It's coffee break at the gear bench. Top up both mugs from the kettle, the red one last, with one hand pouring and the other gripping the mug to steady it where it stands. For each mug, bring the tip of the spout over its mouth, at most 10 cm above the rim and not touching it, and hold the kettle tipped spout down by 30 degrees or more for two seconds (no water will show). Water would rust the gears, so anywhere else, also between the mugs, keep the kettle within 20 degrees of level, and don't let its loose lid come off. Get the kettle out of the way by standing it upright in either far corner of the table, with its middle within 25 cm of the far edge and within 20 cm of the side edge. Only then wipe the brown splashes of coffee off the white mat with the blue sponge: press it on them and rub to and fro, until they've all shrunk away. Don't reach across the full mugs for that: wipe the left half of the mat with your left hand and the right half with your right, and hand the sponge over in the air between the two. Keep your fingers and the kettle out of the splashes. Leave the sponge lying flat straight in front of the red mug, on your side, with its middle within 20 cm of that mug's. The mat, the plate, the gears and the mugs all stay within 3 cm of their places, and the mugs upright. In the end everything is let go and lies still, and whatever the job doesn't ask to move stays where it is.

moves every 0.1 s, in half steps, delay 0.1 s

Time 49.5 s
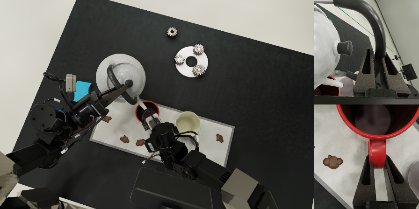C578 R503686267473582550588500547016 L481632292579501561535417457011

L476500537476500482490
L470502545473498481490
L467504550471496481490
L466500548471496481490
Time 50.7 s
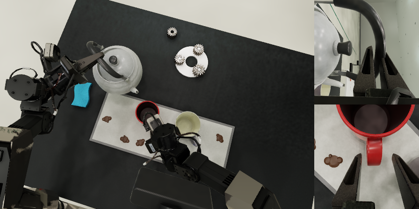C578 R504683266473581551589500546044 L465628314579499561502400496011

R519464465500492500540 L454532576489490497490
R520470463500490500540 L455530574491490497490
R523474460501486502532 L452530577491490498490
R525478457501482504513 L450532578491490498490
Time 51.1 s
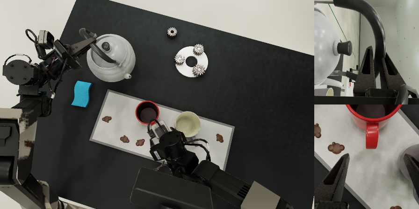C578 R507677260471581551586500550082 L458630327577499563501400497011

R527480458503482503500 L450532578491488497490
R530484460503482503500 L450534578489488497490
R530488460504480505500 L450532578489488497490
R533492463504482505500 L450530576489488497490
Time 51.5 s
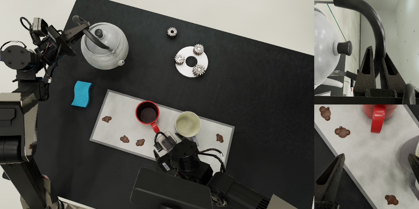C578 R511674253461579548579501562090 L452633339575499566502400497011

R533494463503482503500 L447532574491488497490
R531496464503482503500 L448532576491490497490
R529496464503482503500 L447534574491488497490
R529498464503482503500 L445536575489488497490
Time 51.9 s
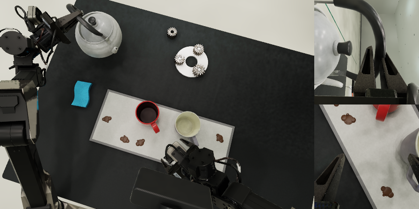C578 R516673247453576544570502572090 L445635351574499568502400496011

R530496462503480503500 L444536577488488495490
R529498464501482504500 L447534572490488495490
R531498464501482504500 L449546567493488496490
R532498459503478503500 L449558566490488495490
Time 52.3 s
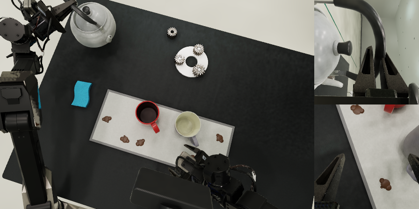C578 R520671241444573539559502581090 L439638363572499570502400497011

R532498459503480503500 L451564561490488495490
R532498459503482503500 L459576544488488495490
R530500462501482504500 L469576528491490497490
R524502468501486502500 L478562517490492495490
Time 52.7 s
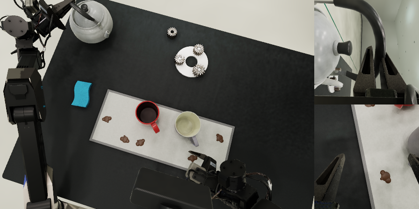C578 R525671234437570533547501588090 L434649371569500572502400498011

R521500473501488502500 L483548512493494496490
R519500471501486502500 L488538508494494495490
R519502473500488500500 L486534508494494495490
R516502476500490500500 L484534509493494496490
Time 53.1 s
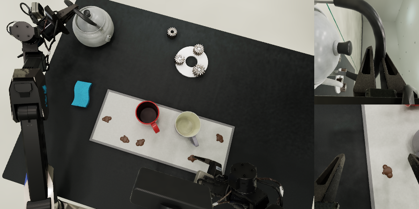C578 R529670230432568528538500592090 L433656372569500572502400498011

R512504478498492501500 L483530507493494496490
R511504480498494501500 L483524507493494496490
R511504480498494501500 L485520507493494496490
R509504481498492501500 L486520508493494496490
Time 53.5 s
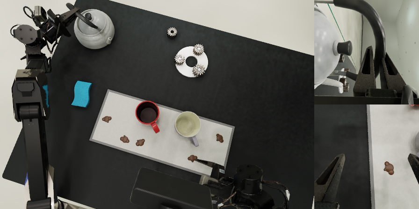C578 R531670227430567525534499594090 L433661372569500572502400499011

R509502483498492501500 L486522508494494495490
R508504485 L486518508495492497490
R503502491 L486512508493492498491
R502502493 L485512507493494496491
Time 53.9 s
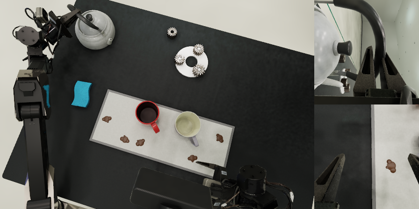C578 R532670226429567523530500595090 L433662372569499572501400498011

R500504494 L485512507491494497490
R500504492 L485512507491494497490
R500502492 L485512507491494497490
R500502494 L487510504493496498490
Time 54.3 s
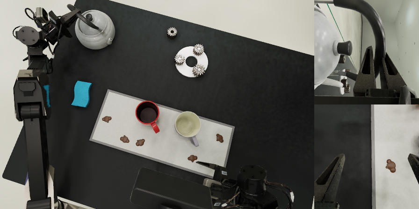C578 R533670226429567523530500595090 L433663373569500573501400499011

L490508503
L492508502
L494508502
L494506502
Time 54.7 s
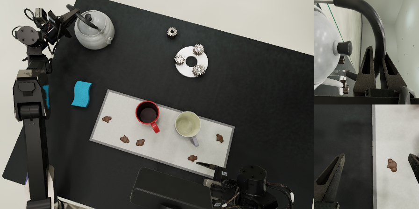C578 R533670225429567522530500595090 L432663373568500573500400500011

L496506501
L498506501
L498506501
L498506501
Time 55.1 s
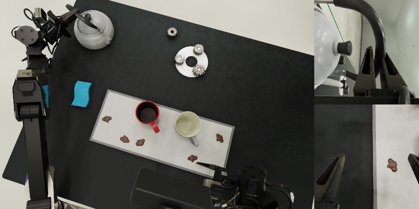C578 R533670225429567522530500595090 L431663373568500574501400500011

L498506501
L500506500
L500504500
L500504500
L500504500
L500504500
L498504501
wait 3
L500504500499500498531
L500504500500500500530
L502504499498500501523
L502512499496500499505
L502510499
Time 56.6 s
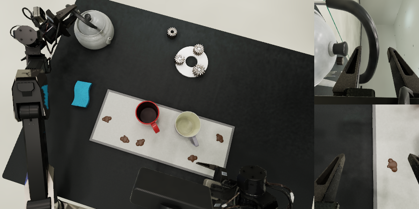C578 R533670225429567522530500595090 L431661373567499574500400499039

L502512499
L502508499
L491506490
L482502482
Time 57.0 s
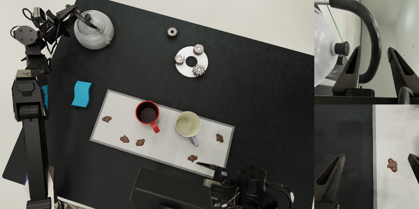C578 R533670225429567522530500595090 L431662373567500574500400500040

L469500466501500502540
L456494451502500501540
L454494443502498506540
L457498440501498510528
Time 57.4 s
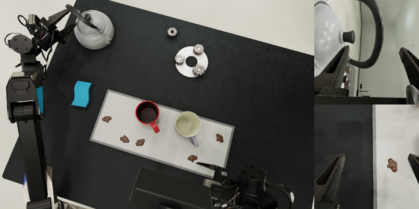C578 R533670225429567522530500595090 L425664366568500574501400500079

L476500434503500522516
L489502430504502534505
L501500429503502537500
L508496431503502537500
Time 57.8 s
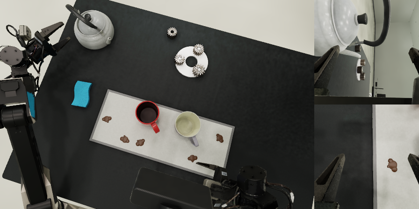C578 R533670225429567522530500595090 L420667353567512573519402498100

L510500434501502537500
L511500434500502535500
L511500434500502535500
L511500432501502537500
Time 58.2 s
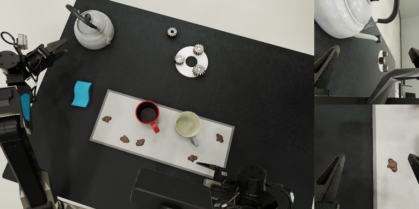C578 R533670225429567522530500595090 L421669341563528573545411496100

L511500434501502537500
L511500434503502537500
L511502434503502537500
L515504433503502537500
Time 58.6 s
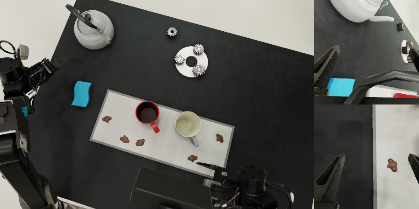C578 R533670225429567522530500595090 L421672328553544573568427494100

L515504433503502537500
L515504433503502537500
L515506433501504537500
L515506433501504537500
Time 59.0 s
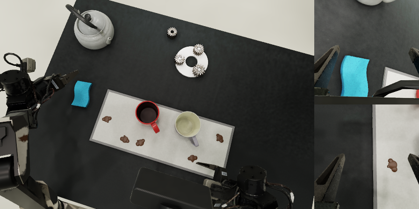C578 R533670225429567522530500595090 L423675316539556573586449493100

L515506433503504537500
L515506431503504537500
L515508431502504535500
L515510433502504535500
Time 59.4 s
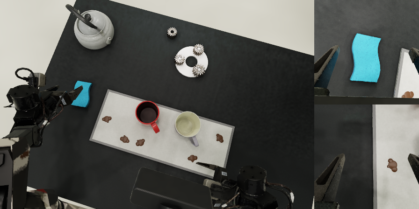C578 R533670225429567522530500595090 L424677304523564573596475491100

L517522445503504530500
L517530459501506525500
L514526477500506513500
L511522486500504508500
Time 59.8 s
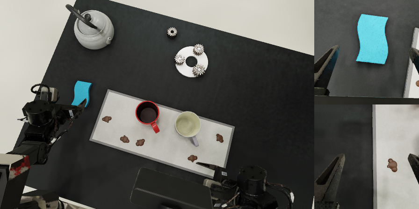C578 R533670225429567522530500595090 L425681294511566574599495489100

L505524490501500510500
L505520490498500507500
L505520496
L501518504
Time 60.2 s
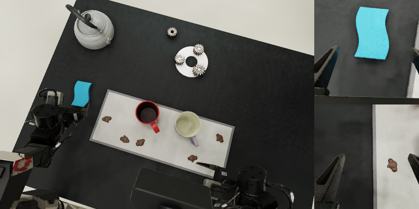C578 R533670225429567522530500595090 L426684293508566574599500489100

L501522504
L501520504
L501520504
L501520504
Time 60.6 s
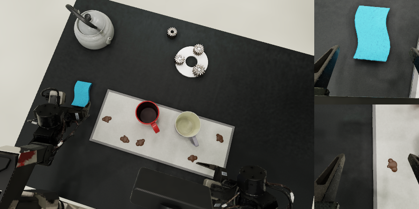C578 R533670225429567522530500595090 L426687294508566574599500489100

L501518502
L500510500
L499504498
hold
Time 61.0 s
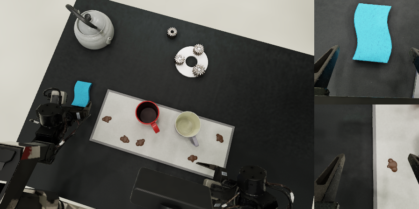C578 R533670225429567522530500595090 L426690294508567574599500489100

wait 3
L502510506500502500492
L502518512500502500492
L499534517498502501487
L499544519498502501491
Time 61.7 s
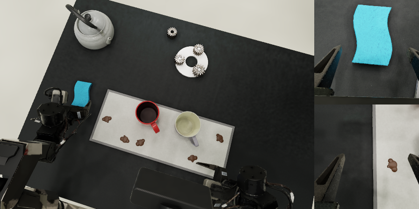C578 R533670225429567522530500595090 L427691296509566575599500488092

L501550516498500501495
L500552513
L499538504
L500522500496500499460
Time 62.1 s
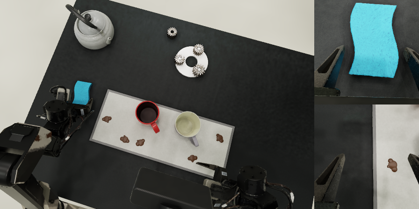C578 R533670225429567522530500595090 L427699300509566575599500488085

L499506498498500499460
L500500500500500500460
L500500500500500500460
L500500500500500500460
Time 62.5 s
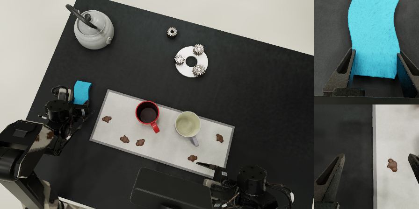C578 R533670225429567522530500595090 L427700299509567574599500487052

L500500500500500500460
L500500500500500500460
L500486500
L500470500
L501458502
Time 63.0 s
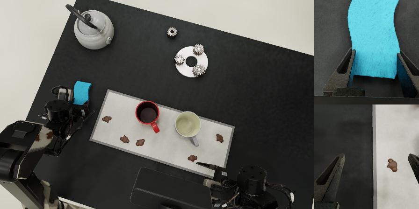C578 R533670225429567522530500595090 L427700299509568573599500487052

L502450506
L502464506
L501480504
L501494502
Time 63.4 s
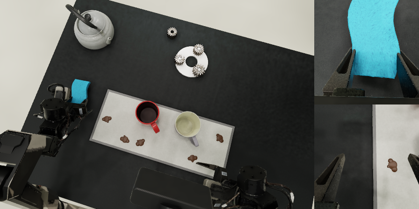C578 R533670225429567522530500595090 L427694299509567573599500487052

hold
hold
L507498494500508500490
L512498486500514500490
L522496475500524500490
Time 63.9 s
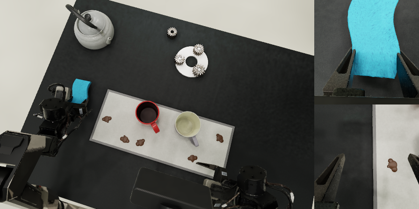C578 R533670225429567522530500595090 L428693298512567573599500484052

L529498466502534499490
L533496463502536499490
L530498462500534500490
L533496463502534499490
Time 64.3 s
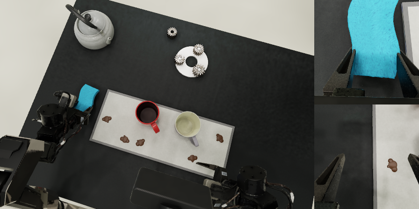C578 R533670225429567522530500595090 L434693292529567568592500461052

L531498464502536499490
L533498465500536500490
L531498465500534500490
L533498465500536500490
